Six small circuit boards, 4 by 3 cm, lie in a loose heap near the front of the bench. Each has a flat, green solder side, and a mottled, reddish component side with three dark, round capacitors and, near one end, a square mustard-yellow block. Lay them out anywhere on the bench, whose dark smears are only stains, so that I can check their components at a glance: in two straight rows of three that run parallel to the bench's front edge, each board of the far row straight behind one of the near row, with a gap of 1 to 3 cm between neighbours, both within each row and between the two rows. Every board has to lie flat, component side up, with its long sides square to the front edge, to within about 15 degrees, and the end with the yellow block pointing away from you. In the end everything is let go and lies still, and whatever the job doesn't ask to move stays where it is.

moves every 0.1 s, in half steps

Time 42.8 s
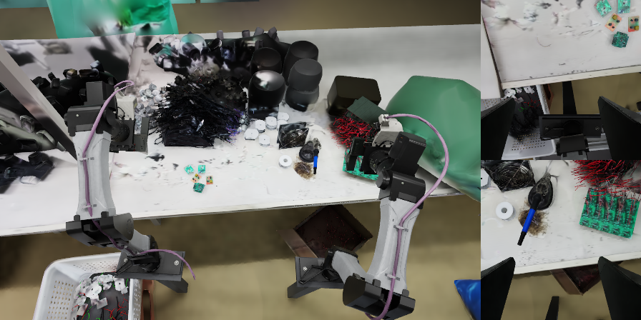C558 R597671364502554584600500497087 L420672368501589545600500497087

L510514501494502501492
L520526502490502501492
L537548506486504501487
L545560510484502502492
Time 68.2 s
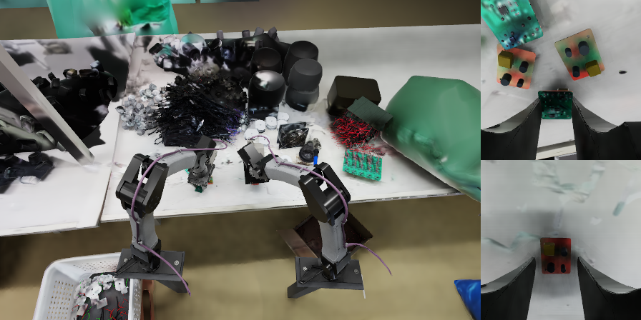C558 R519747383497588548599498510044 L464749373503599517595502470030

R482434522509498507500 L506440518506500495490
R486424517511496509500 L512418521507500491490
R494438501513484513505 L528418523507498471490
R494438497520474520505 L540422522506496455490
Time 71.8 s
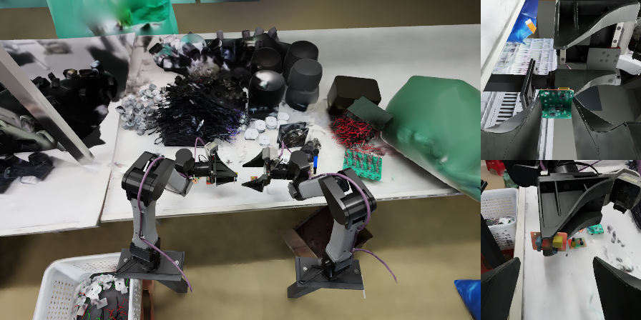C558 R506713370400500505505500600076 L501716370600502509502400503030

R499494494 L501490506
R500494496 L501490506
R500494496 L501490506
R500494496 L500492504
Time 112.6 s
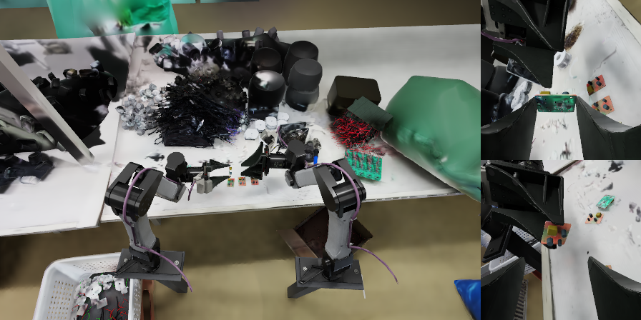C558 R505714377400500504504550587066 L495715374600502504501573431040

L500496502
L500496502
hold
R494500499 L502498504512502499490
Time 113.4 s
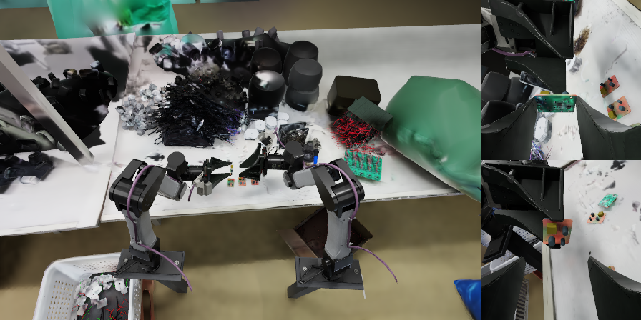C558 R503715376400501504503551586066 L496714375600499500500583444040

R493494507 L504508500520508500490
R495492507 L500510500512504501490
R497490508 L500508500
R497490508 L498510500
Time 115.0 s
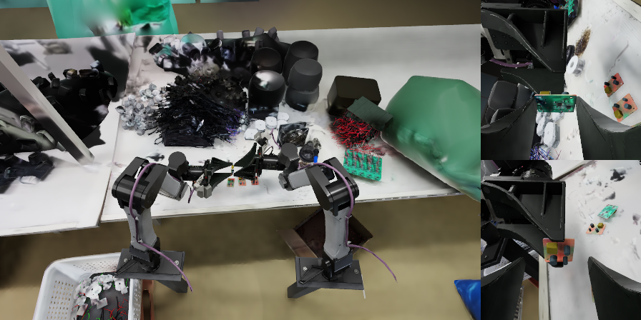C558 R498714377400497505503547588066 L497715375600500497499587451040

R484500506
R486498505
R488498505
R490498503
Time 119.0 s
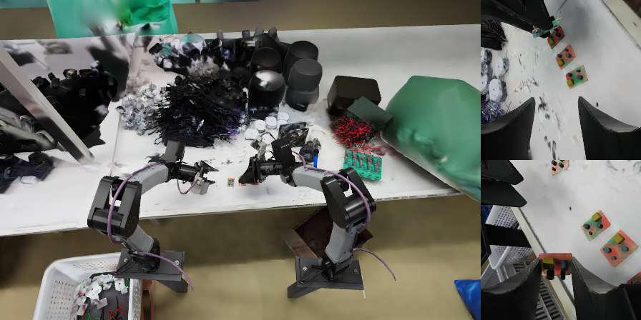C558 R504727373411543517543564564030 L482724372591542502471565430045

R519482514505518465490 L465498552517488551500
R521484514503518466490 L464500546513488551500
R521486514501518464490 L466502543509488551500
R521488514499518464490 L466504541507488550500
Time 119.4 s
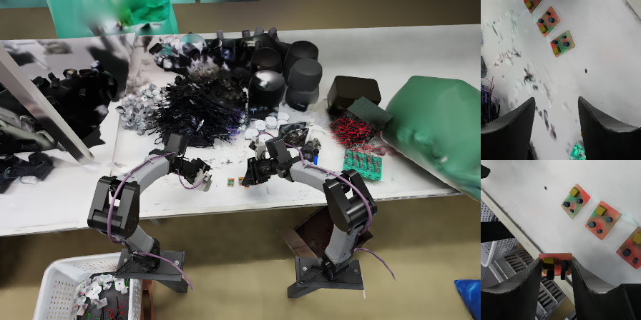C558 R509731371428566519565556552030 L475726375574567507458553427045

R521490514499520464490 L466508541503488550500
R521496512497520464490 L465516538499486552500
R523504510490522463490 L463522538497484553500
R523512510486522461490 L461522536495482553500
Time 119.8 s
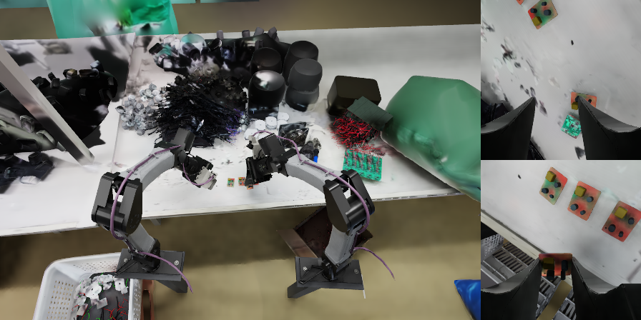C558 R512732371446582519580543542030 L469729377553585507449538423045

R525520508484524461490 L461520536495482553500
R525522506486524461490 L461518536495482553500
R525520506486524461490 L463518536495482553500
R525518506486524461490 L461518536495482551500
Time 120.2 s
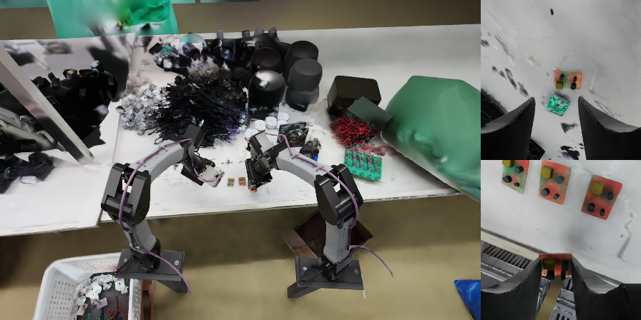C558 R516736369468594512592528529030 L463732380528596504447519417045

R525520506484524461490 L465516534495482551500
R524520504484524461490 L469514531495482551500
R520518504486524461490 L481522530500486538500
R517516504486524463490 L491532529504490526500
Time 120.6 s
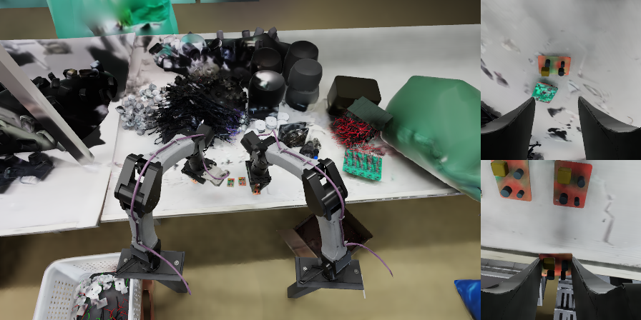C558 R520740368491600503598508516030 L459736381505600499450502413045

R509520509494518475490 L494532523506492516500
R503526512501512488490 L502528518505496508500
R505524506501506494490 L503526510
R504520502 L502528504
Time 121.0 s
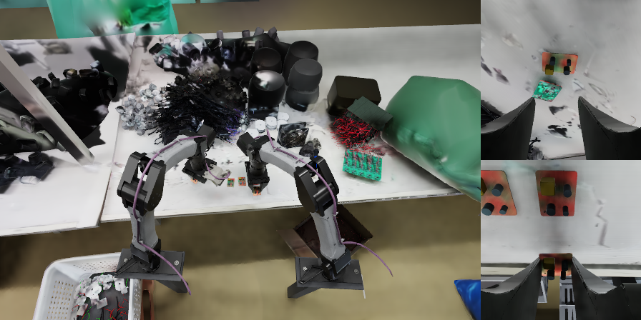C558 R521743369499600501599501511030 L458737384502600503453504412045

R504518500 L502528498496500504500
R504520496 L502526500496500504500
R505522493 L502522500496500504500
R507528491 L502522500
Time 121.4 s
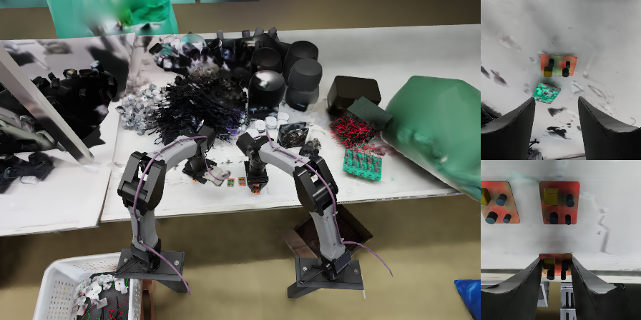C558 R520745370499600503599501510030 L458738383501600503453503412045

R509532489496502496490 L502520500
R509526487496502496490 L504520500
R509518487496502496490 L502516500
R509512489 L502508500
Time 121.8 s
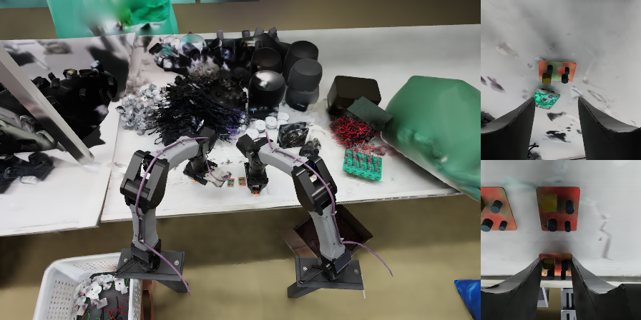C558 R520747370499600502600501510030 L458741383500600501453501412045

R509512489
R509512489
R509512489
R505508493
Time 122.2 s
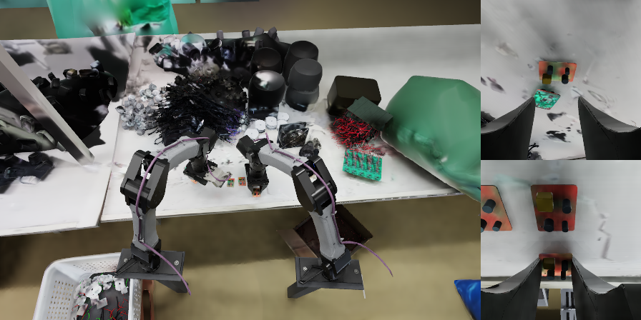C558 R521748369500600501600500510030 L458741383500600501453501412045

R504504496
hold
hold
hold
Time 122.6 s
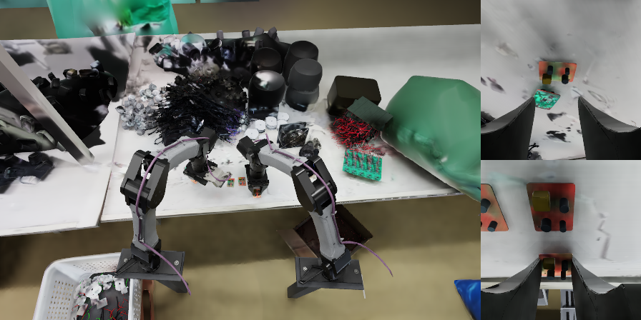C558 R521749369500600501600500509030 L458741383500600501453501412045

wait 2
R500500500498502500490 L502512500500508500500
R500502500 L504522498498514498500
R500502500496504502490 L501528492496518498500
R500502500496504502490 L501526490496520498500
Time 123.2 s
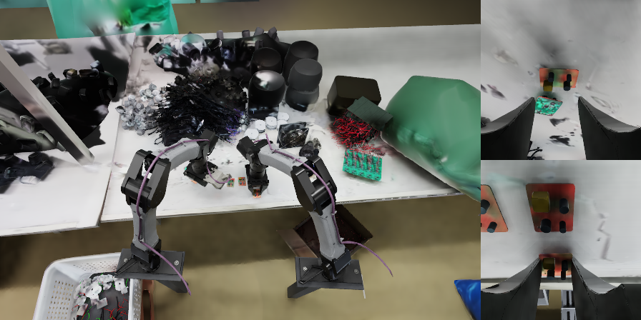C558 R521749369501600500600499509030 L458744383500600502449501414045

R500504500 L503522492496516498500
R500504500 L503520494496510498500
R500504500 L504516496498508498500
L504514496498506498500
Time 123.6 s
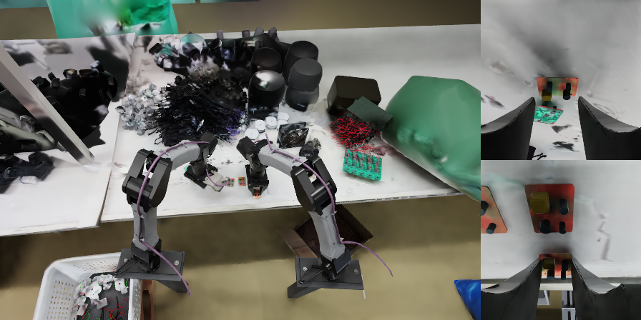C558 R521749369501600500600499508030 L458746383500600502446501416045

L504512496498506498500
L504512498496504498500
L504512496496504498500
L504508496
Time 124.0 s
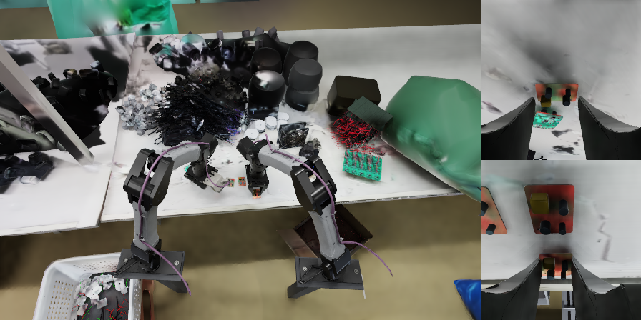C558 R521749369501600500600499508030 L458748383499600501446500416045

L504502498
L504502498
L504502498
L504502498
L504502498
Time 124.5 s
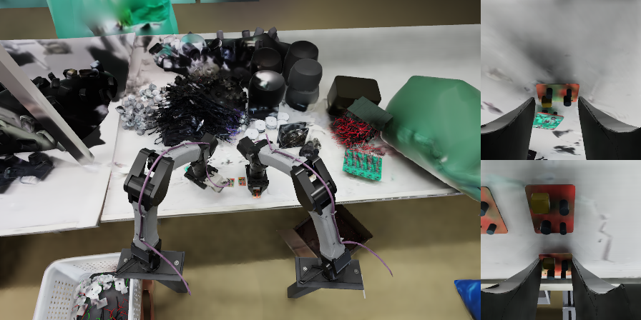C558 R521749369500600500600500508030 L458748383499600501446501416045

L504502496
L502500498
L502500498
hold
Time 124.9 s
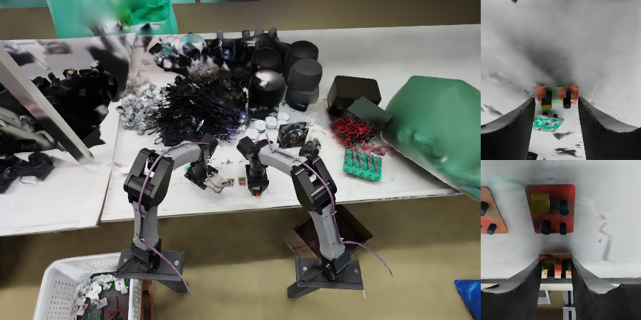C558 R521749369500600499600500508030 L459749383500600500444500417045

hold
hold
R500502500498500500515 L500498500500500500472
R500502500498500500515 L500498500500500500472
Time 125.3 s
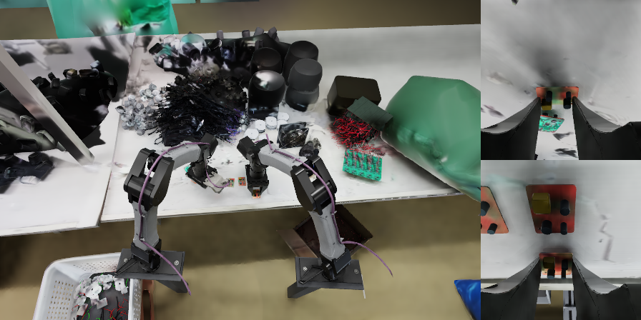C558 R520749368499600499600501508037 L459749383501600500444500417031

R502502500500500498512 L498498500500500500485
R506502501 L498498500500500500489
R506502503 L500498500500500500489
R506502503 L500498500500500500489
R499484512504500500500
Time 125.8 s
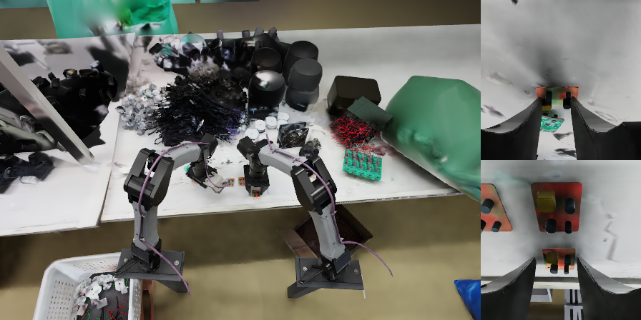C558 R520749368498600498600502508043 L459749383501600500444500417029

R490466523508500501500
R492448523510500503500 L503482512504500498490
R492428521511500505500 L508466519508500497490
R513422509509500505500 L510446521508500497490
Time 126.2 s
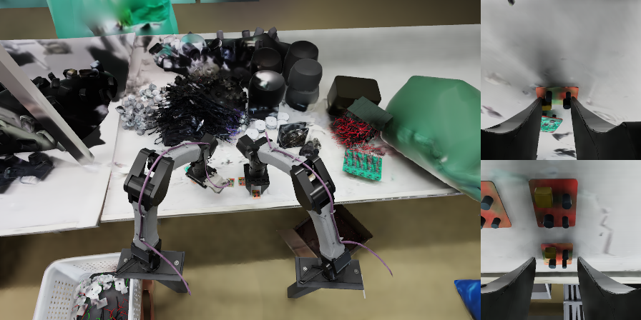C558 R521747368501600496600500508043 L459748382500600499444499417029

R530418503511498505500 L510426523510498495490
R550412497511498507500 L522432518512490495490
R565406488511496507500 L529442511512482495490
R567412485511496507500 L535452505510478495490
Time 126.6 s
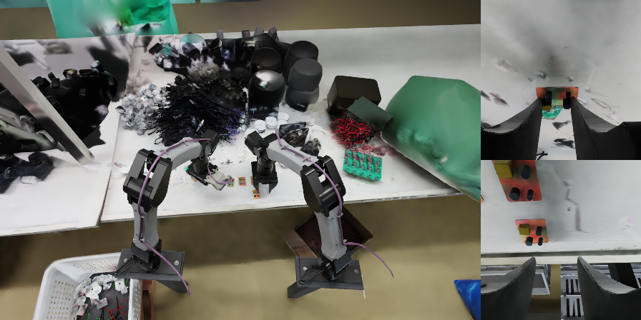C558 R528741367501600496600499506043 L460743382500600498446498416029

R569418481511494505500 L547464491508472495490
R570422477509494505500 L557470486508466495490
R572422477508494503500 L564474480508462495490
R572420479511492505500 L568478477506458495490
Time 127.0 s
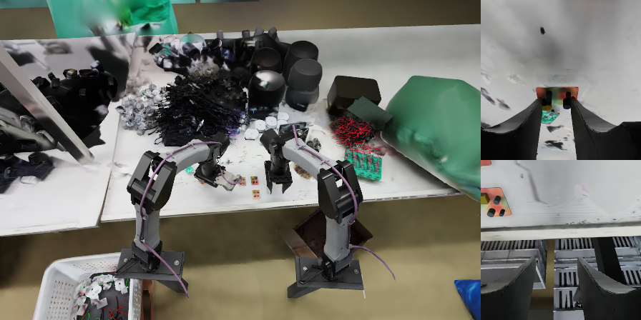C558 R541732363501600495600499505043 L469741378500600499457499410029

R571420481511492505500 L568484473504456498490
R569422481511492505500 L568488473504458498490
R569424481513492505500 L572496471502456498490
R570426479513492505500 L575496469502452498490
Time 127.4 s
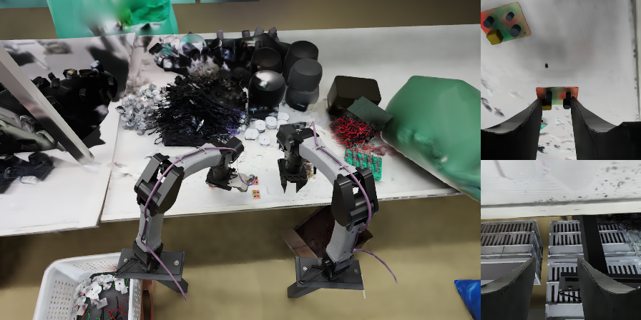C558 R552724360501600495600499505043 L480740372501600500472500404029

R560432480511492505500 L568494475502456498490
R545444486511492505500 L570492475502454498490
R531454487511490505500 L568492475502454498490
R523462488511492505500 L562494480502458498490
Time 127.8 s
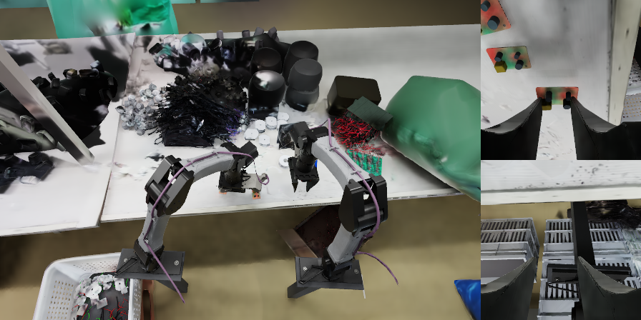C558 R559719358500600496600500506043 L490740367501600500490500401029

R515464489511492505500 L553498483502460498490
R507468491510494503500 L545502488502458498490
R503472492508496503500 L532512495502468498490
R503472492508496503500 L522518498504478500490
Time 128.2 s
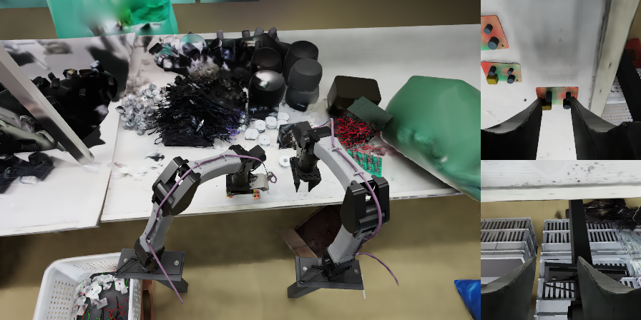C558 R561718358500600496600500507043 L495742364500600499505499400029

R503472492508496503500 L512520503502486500490
R501472494510496503500 L511520505504492500490
R502476496510496503500 L504522502502494500490
R502484496506498503500 L502524500
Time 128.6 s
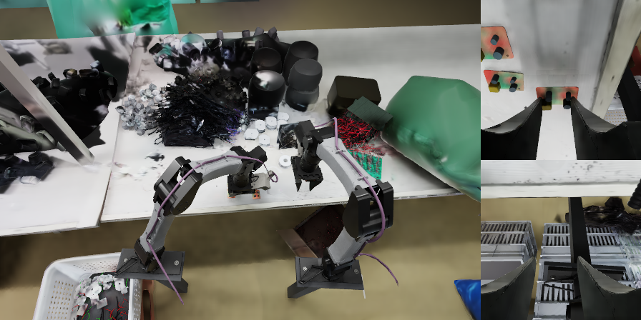C558 R561715358499600500600501508043 L497743365502600501508501400029

R502496496 L498526496
R500502496 L498528496
L498524496
L498518496
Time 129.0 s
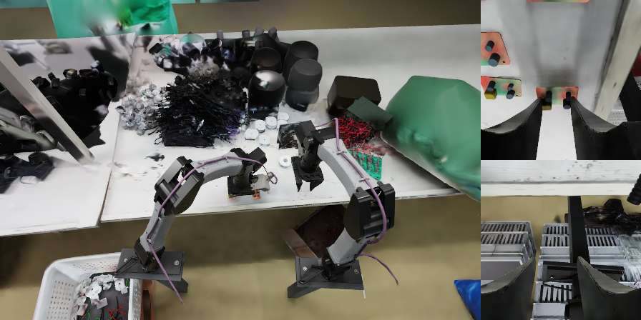C558 R561715357499600501600501509043 L497746365502600501508501400029

L498512496
L500512498
L500512498
L498510498
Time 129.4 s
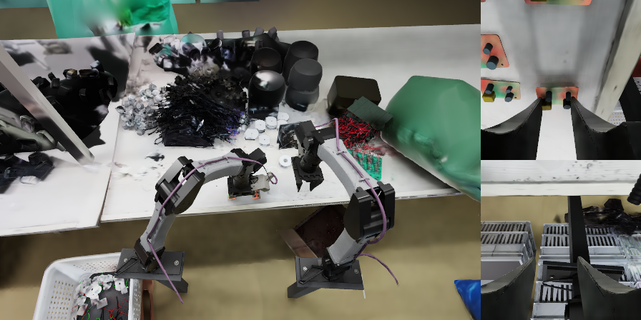C558 R561715357499600501600501509043 L497747365502600501509500400029

L498506498
hold
hold
hold
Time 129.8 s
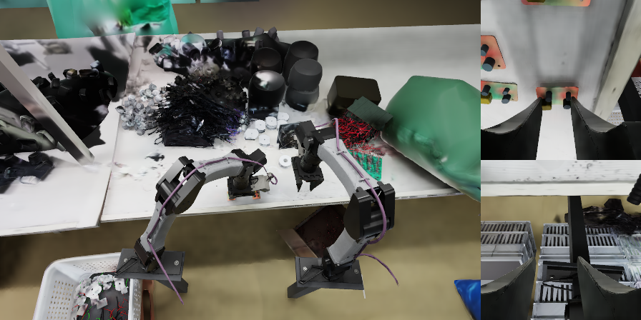C558 R561715357499600501600501509043 L497748364501600500510500401029

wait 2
L502496504503500506490
L507492505505500510490
L509492507507500507490
L511486513508500501490
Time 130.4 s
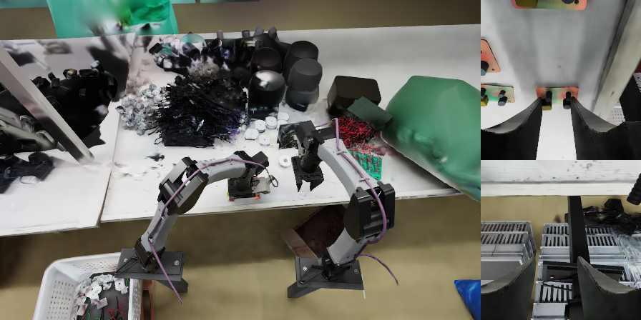C558 R561715357499600501600501509043 L496748363497600501510501400029

L509488513
L509492513
L509492511
L509492511
L509492511
L509492511
L509492511
L509492511
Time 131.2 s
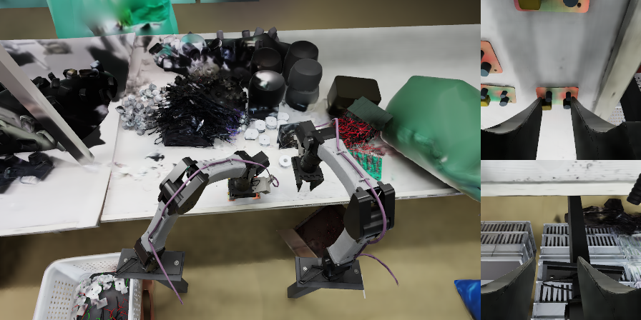C558 R561715357499600501600501509043 L497748364497600502510502400029

L507492507
L502492504
L502494502
L502494502
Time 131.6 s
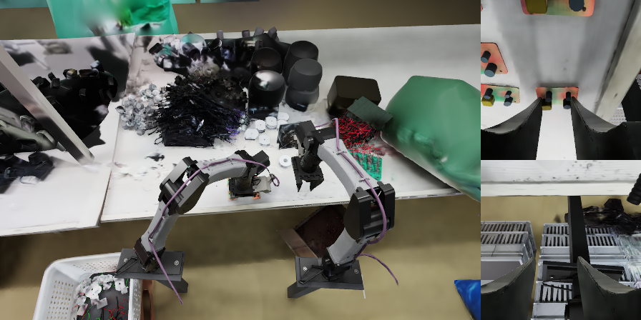C558 R561715357499600501600501509043 L497748365497600503510503401029

L502494502
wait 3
L496500498500500504490
L494502497503500510490
L496504496503500508490
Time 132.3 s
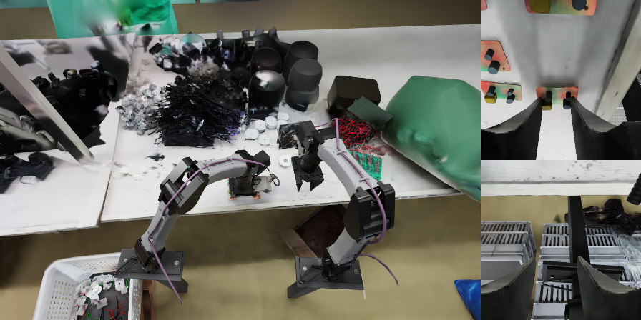C558 R561715357499600501600501509043 L498747365496600504510504401029

L498510496503500506490
L496510498
L494512497
L494512497
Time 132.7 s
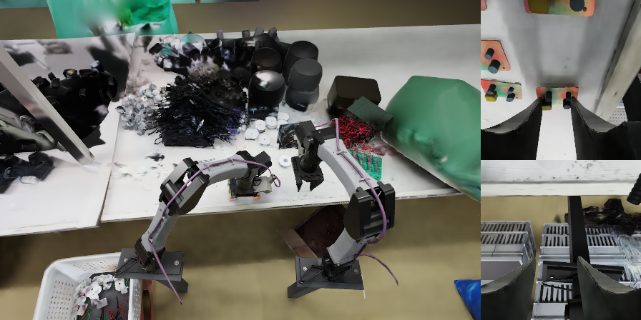C558 R561715357499600501600501509043 L498747365495600505510505401029

L494512497
L493512495496500504518
L493512495498500504518
L496510496498500502513
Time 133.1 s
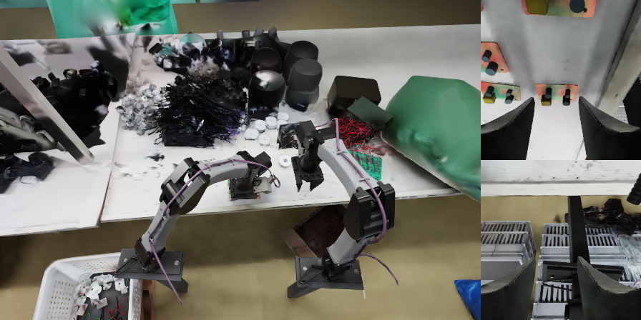C558 R561715357499600501600501509043 L497748365494600505510505401046

L496506496
L496504496
L496504496
L507486505502500498500
L515468513503500494500
L515448515505500493500
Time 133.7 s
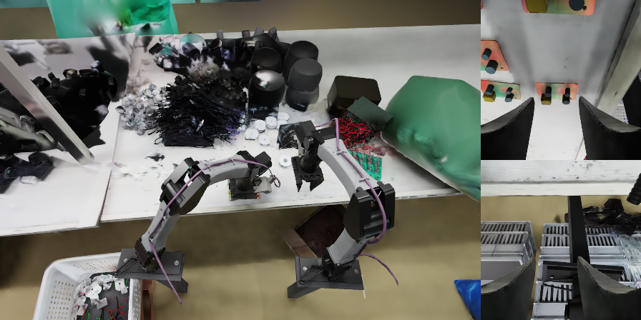C558 R561715357499600501600501509043 L497747365494600504510505401046

L513432515505500491500
L487434507505500487500
L462436506506500479500
L438432500504502478500
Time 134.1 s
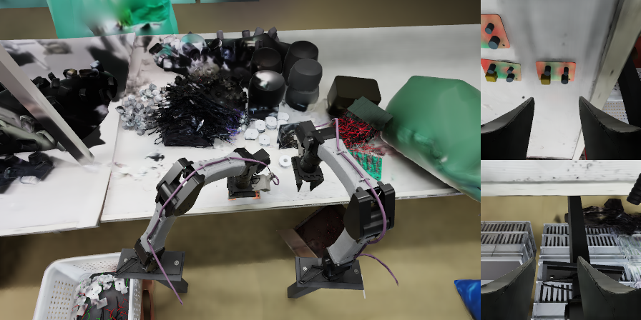C558 R561715357499600501600501509043 L494741364495600505510505401046

L424434501502502478500
L423444497502504478500
L451462495500506482500
L453462492500506482500
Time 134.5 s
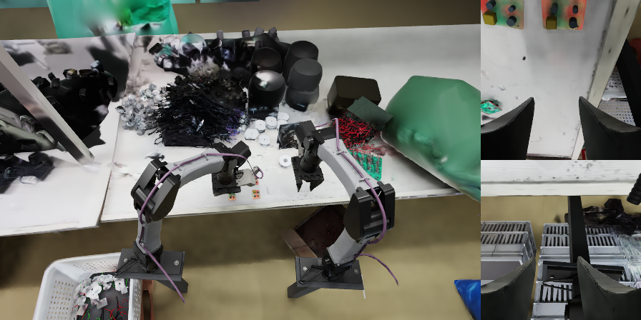C558 R561715357499600501600501509043 L482735364501600505512505401046

L445462493500506480500
L427454491500506478500
L451458497502506480500
L455458496502508480500
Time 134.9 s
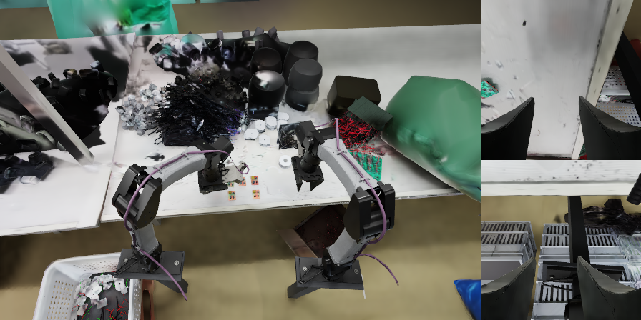C558 R561715357499600501600501509043 L472730364507600505514504401046

L445462491500508480500
L431456489500508478500
L427450489502508476500
L431450489504510476500
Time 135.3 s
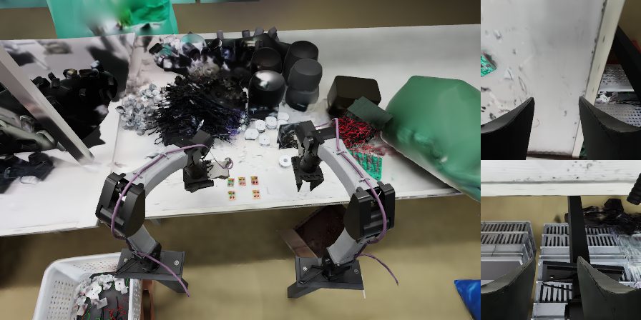C558 R561715357499600501600501509043 L459724363514599504515502401046

L435454488504510476500
L461468490502512480500
L469472491504512482500
L471474491502512482500
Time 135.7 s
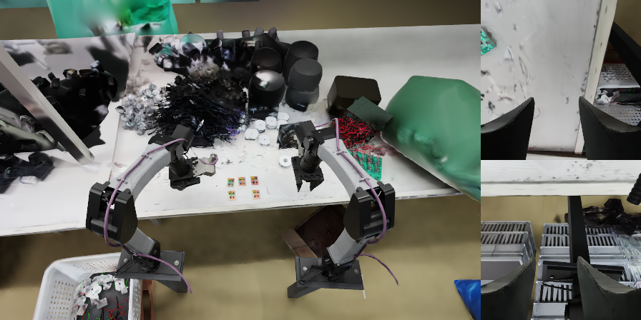C558 R561715357499600501600501509043 L451721363520598504514501401046

L467470491504508482500
L473470495506508481500
L483472496508508483500
L488474497508508483500
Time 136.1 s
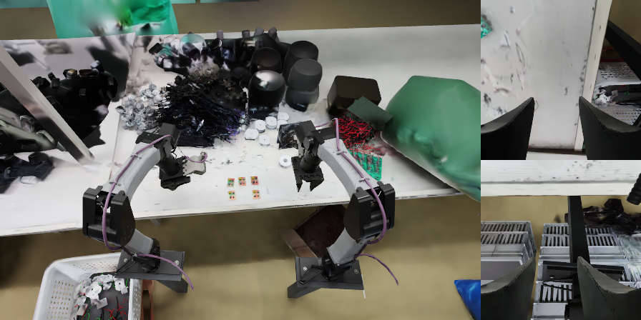C558 R561715357499600501600501509043 L444718362525597502514499401046

L496476498507508485500
L498476498507506485500
L498474500509506485500
L494472503511504485500
